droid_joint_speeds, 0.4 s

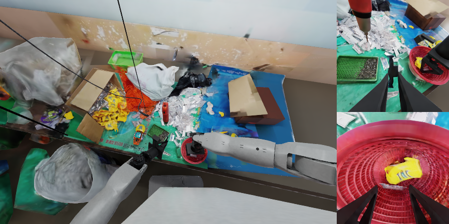R joints -35 -36 93 87 -123 -26 -56, 316 -96 47, -14 0 -99, 7 -100 -1, 62. L joints -22 31 -28 -97 27 8 10, 354 90 131, 61 -60 -52, -56 -79 26, 19. Torso joints -106. Base. Head 0 64. Camera 163 57 967, 44 1 -90, 1 -100 -1

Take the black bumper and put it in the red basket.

[-0.05, -0.07, 0.03, 0.20, -0.13, 0.03, -0.13, 0.31, 0.22, 0.14, -0.14, 0.26, -0.11, -0.47, 0.61, 0.86, 0.000, 0.000, 0.000, 0.000, 0.00, 0.00]
